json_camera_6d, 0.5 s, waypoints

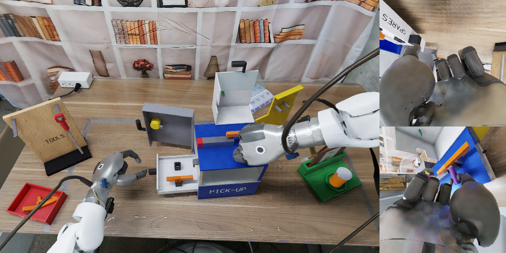R 154 58 656, -8 -10 99, 100 -7 7, 13, tips -50 -146 234, -49 -168 234, -21 -135 138, -1 -137 134, 13 -143 127. L -159 132 789, 54 20 82, -55 -65 52, 32, tips -65 145 218, -64 186 218, -33 154 123, -15 157 118, 1 164 112. Camera 789, 0 -63 -78
{"right": {"position": [0.154, 0.058, 0.656], "rotation": [-0.057, -0.993, -0.104, 0.995, -0.065, 0.073], "gripper": 0.013, "thumb": [-0.050, -0.146, 0.234], "index": [-0.049, -0.168, 0.234], "middle": [-0.021, -0.135, 0.138], "ring": [-0.001, -0.137, 0.134], "little": [0.013, -0.143, 0.127]}, "left": {"position": [-0.159, 0.132, 0.789], "rotation": [-0.635, 0.733, 0.244, -0.550, -0.651, 0.523], "gripper": 0.032, "thumb": [-0.065, 0.145, 0.218], "index": [-0.064, 0.186, 0.218], "middle": [-0.033, 0.154, 0.123], "ring": [-0.015, 0.157, 0.118], "little": [0.001, 0.164, 0.112]}}

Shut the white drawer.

{"right": {"position": [0.155, 0.056, 0.658], "rotation": [-0.053, -0.992, -0.113, 0.996, -0.061, 0.069], "gripper": 0.000, "thumb": [-0.050, -0.145, 0.234], "index": [-0.049, -0.167, 0.234], "middle": [-0.021, -0.135, 0.138], "ring": [-0.001, -0.137, 0.134], "little": [0.013, -0.143, 0.127]}, "left": {"position": [-0.169, 0.143, 0.796], "rotation": [-0.627, 0.742, 0.237, -0.566, -0.643, 0.516], "gripper": 0.034, "thumb": [-0.065, 0.145, 0.218], "index": [-0.064, 0.186, 0.218], "middle": [-0.033, 0.154, 0.123], "ring": [-0.015, 0.157, 0.118], "little": [0.001, 0.164, 0.112]}}
